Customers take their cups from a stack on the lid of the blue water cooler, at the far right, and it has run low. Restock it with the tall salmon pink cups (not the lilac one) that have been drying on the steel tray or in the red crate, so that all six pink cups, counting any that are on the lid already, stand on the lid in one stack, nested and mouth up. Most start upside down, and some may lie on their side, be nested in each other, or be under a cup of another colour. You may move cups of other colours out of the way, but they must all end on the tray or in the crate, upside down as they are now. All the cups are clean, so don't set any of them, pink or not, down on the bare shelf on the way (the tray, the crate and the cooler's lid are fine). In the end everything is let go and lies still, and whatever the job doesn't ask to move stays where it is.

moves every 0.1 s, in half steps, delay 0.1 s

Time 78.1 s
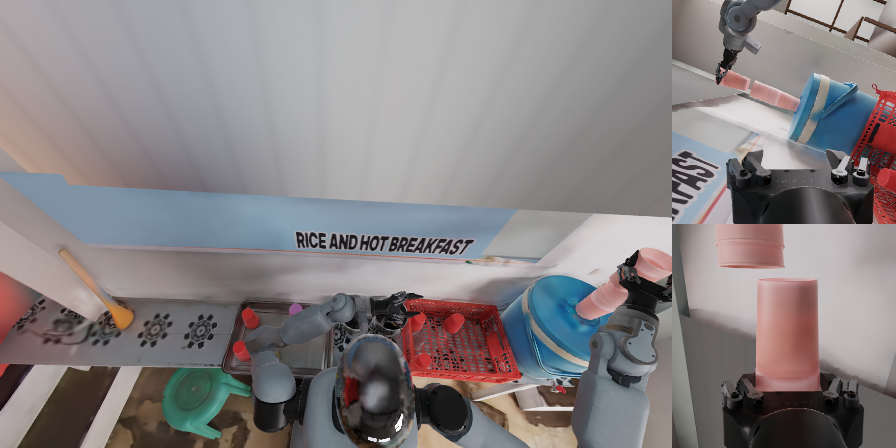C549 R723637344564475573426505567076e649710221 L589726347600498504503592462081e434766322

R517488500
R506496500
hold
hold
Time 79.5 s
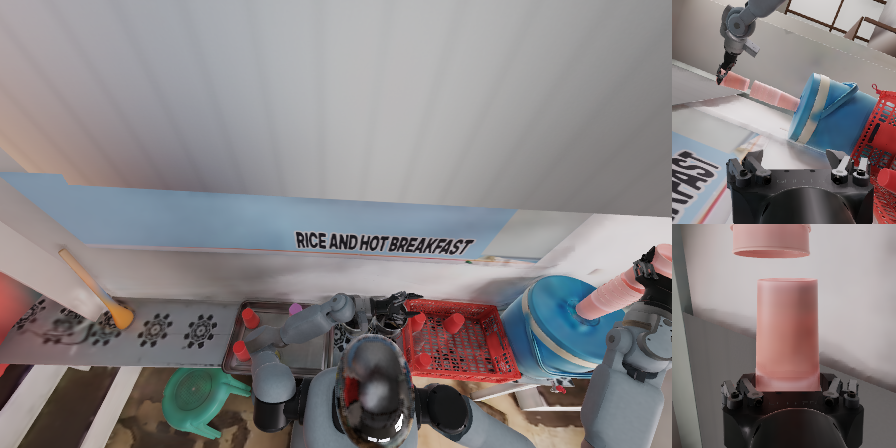C549 R731634345564475573426505567076e652708226 L589726347600498504503592462081e434766322

R528538506
R520560503
R516556502
R506552500
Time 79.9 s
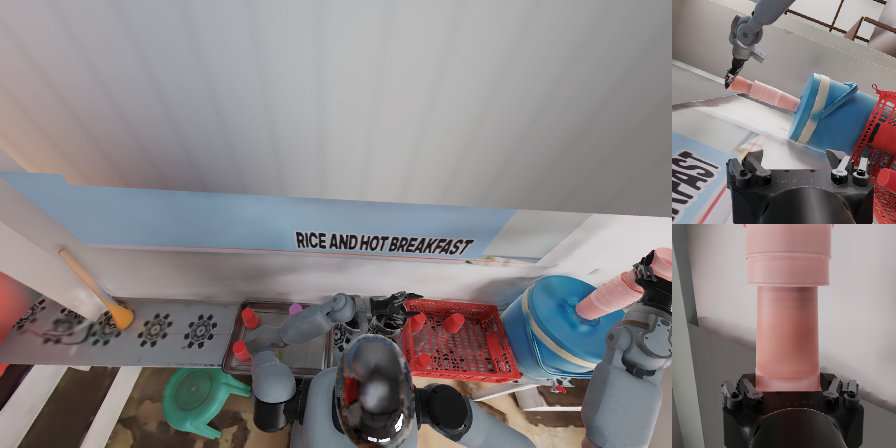C549 R739643347565476572427505568076e652707226 L589726347600498504503592462081e434766322

R501562499
R504558499
R503556497
R501562496
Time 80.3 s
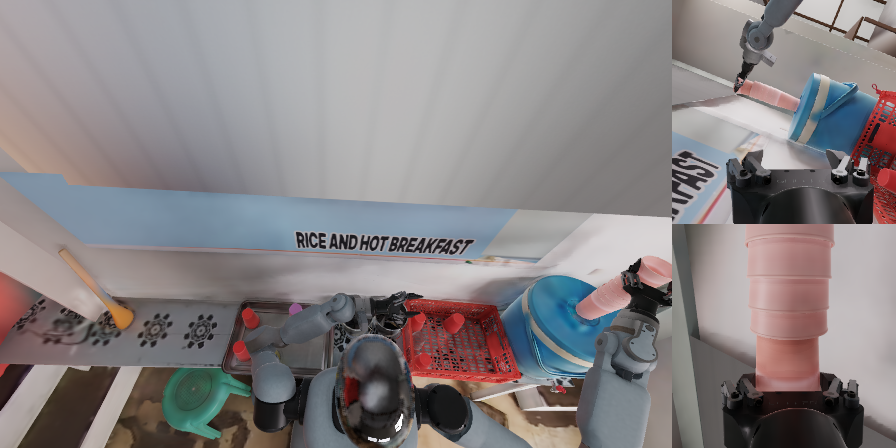C549 R740653347565476572427505568076e650708222 L589726347600498504503592462081e434766322

R504564499
R504548499
R501530499
R500524497
